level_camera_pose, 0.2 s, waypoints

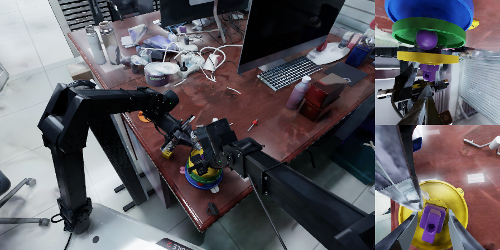R 63 572 343, -24 86 45, 89 1 47, 48. L 33 526 367, 77 35 -53, 57 -1 82, 0. Camera 654, 0 75 66, 100 0 0
R516643336476586545589501547048 L508632342577535447557499582000

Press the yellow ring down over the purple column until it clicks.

R516644335477587543589501546004 L510631340578535447557499582000
